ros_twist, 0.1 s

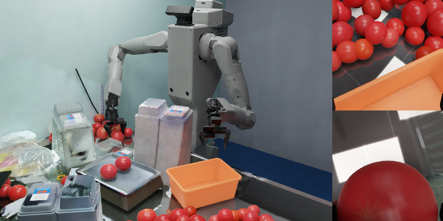R 370 -317 52, 14 31 -94, 95 -30 4, 89. L 501 478 262, 62 46 -64, 60 -80 0, 89. Base. Head 0 54. Camera 1647 1143 913, -73 -60 -34, -64 77 0

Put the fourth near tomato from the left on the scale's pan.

right_twist: {linear: {x: 0.012, y: 0.003, z: -0.028}, angular: {x: -0.02, y: -0.01, z: -0.02}}
right_gripper: {position: 0.090}
left_twist: {linear: {x: 0.000, y: 0.000, z: 0.000}, angular: {x: 0.00, y: 0.00, z: 0.00}}
left_gripper: {position: 0.089}
cmd_vel: {linear: {x: 0.000, y: 0.000}, angular: {z: 0.00}}
head: {pan: 0.00, tilt: 0.00}
